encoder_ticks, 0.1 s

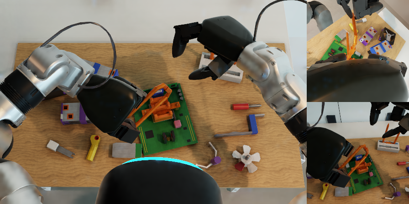R joints -59 -51 48 4 14 6 20, 339 -23 232, -29 64 -71, 68 66 32, 37, tips -31 60 136, -31 105 128, -56 40 57. L joints -70 58 -62 6 94 -65 69, 244 79 174, 20 -25 -95, -74 -67 2, 7, tips -1 76 128, 3 89 130, 43 42 57. Camera 0 0 859, 38 4 -92, 9 -100 -1
1379,1467,2593,2092,2202,2117,2270,37,-31,60,136,-31,105,128,-56,40,57,1254,2703,1347,2112,3118,1304,2835,7,-1,76,128,3,89,130,43,42,57

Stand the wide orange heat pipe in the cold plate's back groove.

1361,1449,2606,2105,2113,2085,2236,44,-31,61,136,-30,104,127,-56,40,57,1254,2703,1347,2112,3118,1304,2835,0,-1,76,128,3,89,130,43,42,57
